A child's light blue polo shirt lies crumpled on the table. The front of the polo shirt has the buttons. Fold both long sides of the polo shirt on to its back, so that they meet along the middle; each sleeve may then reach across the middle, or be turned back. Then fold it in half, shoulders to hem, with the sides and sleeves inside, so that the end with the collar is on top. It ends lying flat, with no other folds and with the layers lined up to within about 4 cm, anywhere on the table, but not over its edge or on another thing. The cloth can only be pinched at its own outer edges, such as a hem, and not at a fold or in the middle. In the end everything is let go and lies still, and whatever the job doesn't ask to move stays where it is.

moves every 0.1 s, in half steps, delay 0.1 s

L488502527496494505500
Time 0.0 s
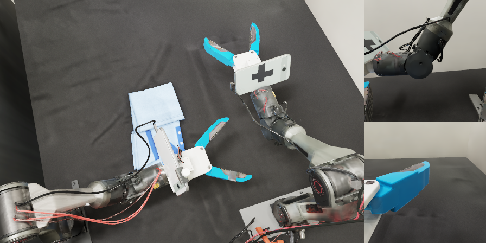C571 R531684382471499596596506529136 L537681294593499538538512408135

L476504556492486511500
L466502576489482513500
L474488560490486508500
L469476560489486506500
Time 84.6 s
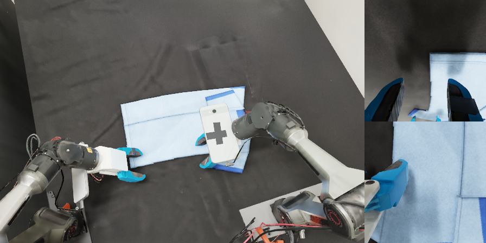C571 R512732299451587496487497599056 L465732291548588502484506598056

R498518513 L500518512
R497512511 L500512512
R497512511 L499512510
R497514511 L499512510
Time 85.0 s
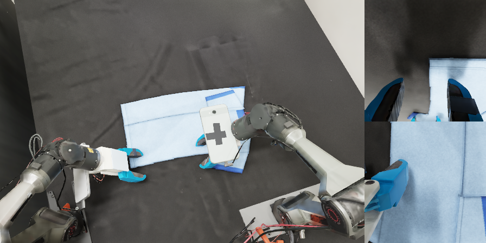C571 R512735299451587497488497599056 L465735291548588502484507598056

R497516511 L499514510
R497516511 L499516510
R497516511 L499516510
R500500500500500500500 L500500500500500500500
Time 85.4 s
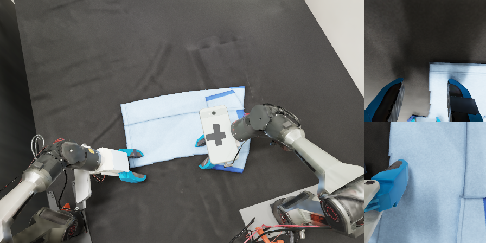C571 R512736299451587497487497599056 L465737291549587502484506598056

L500500500
hold
R500502504 L500500504
R500502504 L498500505
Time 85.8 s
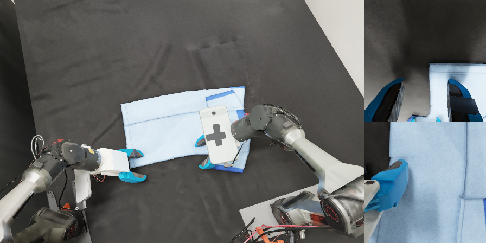C571 R512736299451587497487497599056 L465737291549587502484506598056

R500502504 L498500505
R500502504 L498500505
R500502504 L500506504
L498512505
L497514504
L500500500
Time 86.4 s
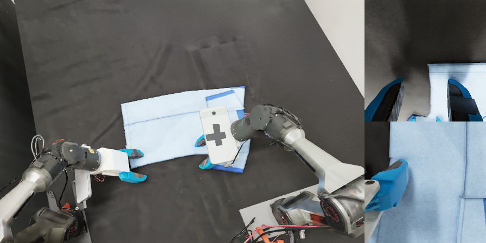C571 R512736299451587497488497599056 L465737291549587502484507598056

hold
hold
hold
hold
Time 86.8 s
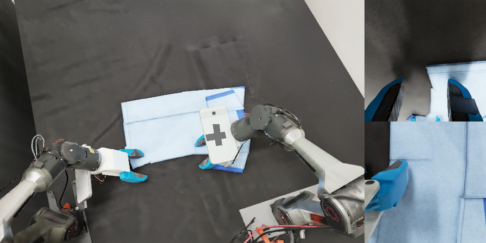C571 R512736299451587497488497599056 L466737291549587502483507598056

R498494508504500500500 L494494506
R497486515507500501500 L492488511504502503500
R498488517506502499494 L492490511504502503494
R500490516507500501494 L495492512504500500494
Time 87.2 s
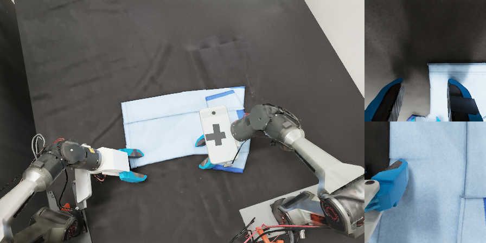C571 R512736300451587497488497599055 L465737291548588502484507598055

R498492513505500502488 L499494507504500498488
R498494508505500502488 L501496506504500498488
R497494506504500503488 L500496504502500499488
R497494504503498501488 L502496504502500499488
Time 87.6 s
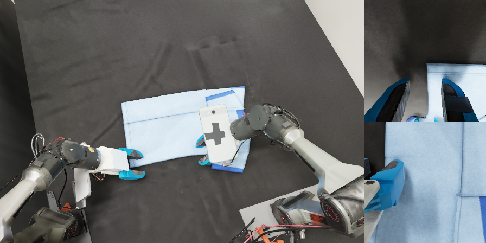C571 R512736301451587499489495599039 L464737292548588503484506598039

R498494501503498501488 L502496504502500499488
R497494499501498502488 L502496504504500498488
R498492501503498501488 L500496504502500499488
R498494501503498501488 L501496502502500499488
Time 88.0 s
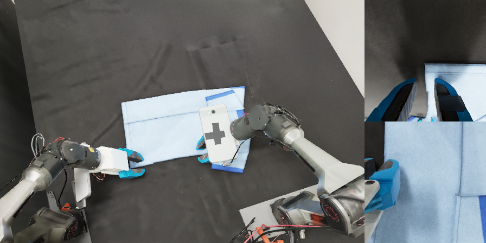C571 R512736301452587499489495599021 L464737292548588503484506598020

R496494502503500501490 L503496501502500499490
R497494504503500501492 L503496501502500499492
R499494503501500502493 L501498502502500499493
R499494503501500502495 L500498500500500500495
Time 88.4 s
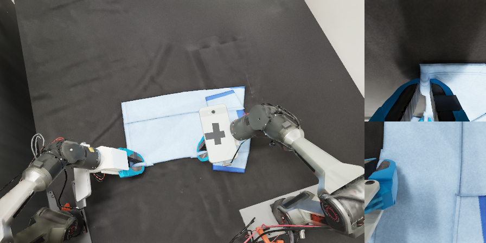C571 R512736301451587499489495599011 L464737293548588503483505598010

R498496501501500502495 L500500500499500498495
R496496502501500502504 L502500499499500498504
hold
hold
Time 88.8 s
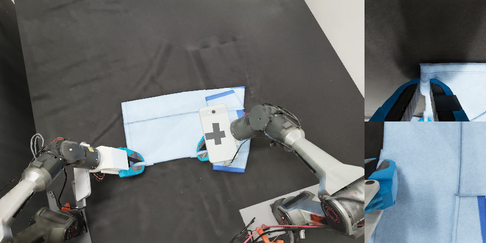C571 R512736301451587500489494599011 L465736293548588504484505599010

hold
hold
R498476501 L499472498
R499450503 L500442500
R500430512 L498420513
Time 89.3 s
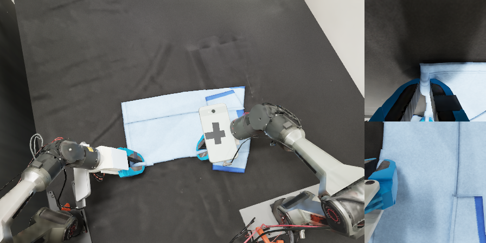C571 R511734302451587501488492599011 L465735293549587503484505599010

R502424517 L494412526
R504428528504500498500 L490418540509500504500
R504432537511500499500 L487424546516500505500
R504442548520502498500 L484434557524500507500
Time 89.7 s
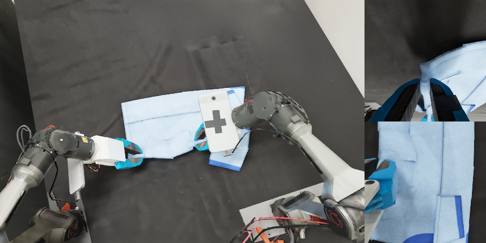C571 R510721308449586503488489599011 L465722297549587505484503599010

R504446557525502500500 L481438565530500509500
R501464568518502499500 L481456577523500505500
R499480576511500499500 L481470586514500504500
R498510579 L483500585498500501500
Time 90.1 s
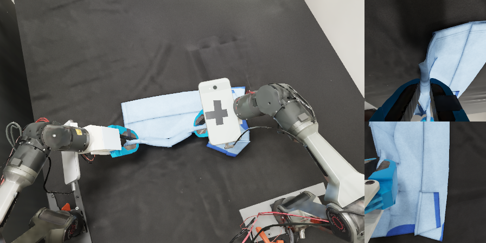C571 R509711317448584513488477597011 L462713307546587516484491598010

R500538571 L485522577483500498500
R501542552 L490526556485502497500
R499532544 L494520540492502498500
R497524540500502500514 L499514530497502499514
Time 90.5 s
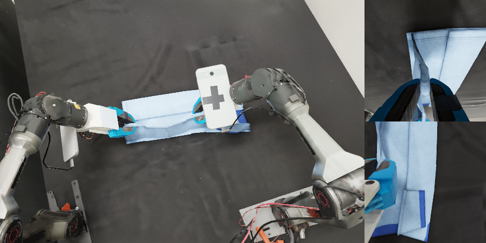C571 R508715327449585513487477597011 L460716319547588511483496599010

R497522540500502500514 L500514532500500500514
R496496559507502501536 L492486557508500502537
R497472573516502500528 L488458577517500502529
R516480566521496493518 L468450584523496508520
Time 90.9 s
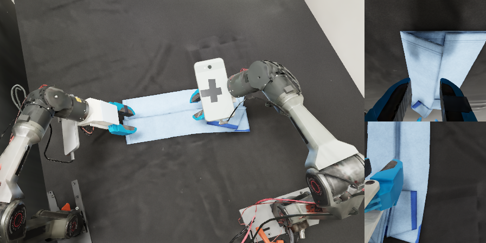C571 R507716334448584515488475596044 L459717324547588511484496599044

R541504550523492480505 L448458576521494513506
R544522530516492480500 L452480549514494513500
R555534520515488473500 L441488542510492515500
R564542513518484470500 L432492542511490517500
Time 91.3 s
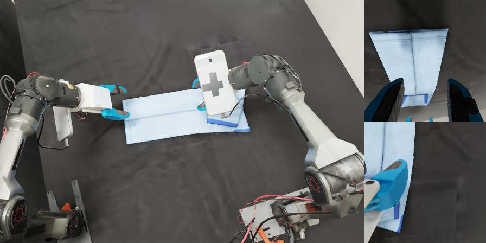C571 R511714341453585523482465592055 L453711335543588522482485597056

R554540507513486474500 L442492536510492515500
R558536507516484471500 L437490539513492516500
R562532509518480467500 L429486546514490517500
R550522507515484473500 L443486541512490514500
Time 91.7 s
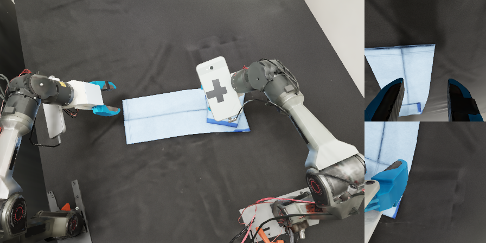C571 R519719343463589526470462588055 L445711339535590526480480596056

R555516509517482472500 L435484543516490516500
R560512510518478470500 L427486545517490518500
R568508515522472465500 L413486550518488520500
R570506516522470461500 L408484548519488522500
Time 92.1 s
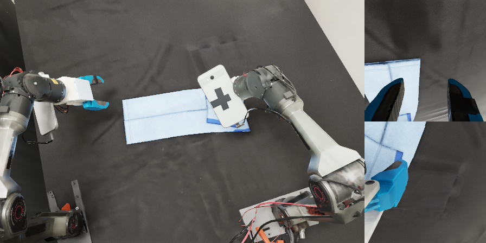C571 R528721344474591531455460580055 L435710344527591533477473594056

R567504518522468461496 L407484547520490523500
R564502517521468463500 L408486544520490523500
R560504517521466463500 L408488540518490524500
R556504519521466463500 L407492535517492523500
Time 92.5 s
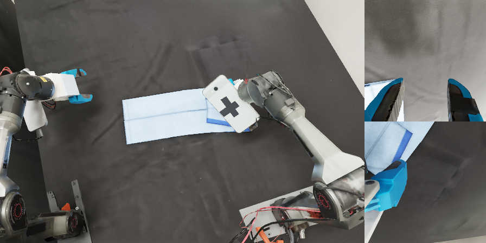C571 R538722346485592538435462567051 L421710350515590541475463590056

R550504520521464463500 L410494531515492524500
R546504521519464464500 L412496530516492525500
R539506522519462464500 L413494528516492525500
R535506522517462465500 L412490526515492524500
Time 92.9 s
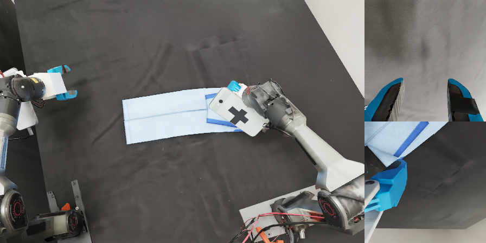C571 R546723348494589545419470550051 L408710354504588547476455586056

R523504517513472474500 L438486520511496517500
R517502514512474477495 L444480519511498517500
R514502513511476478495 L448478517510498515500
R513504511511474478500 L447478516511496517500
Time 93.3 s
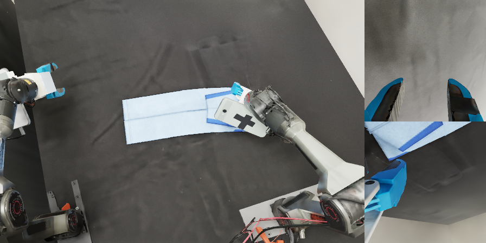C571 R550724350499587550409479535048 L399710356496586552477449583056

R510502510507480484500 L459482513509498513500
R507502508507482487500 L466480512509498511500
R504502507507484487500 L467480511508498510500
R506502506507486487500 L469480510508498510500
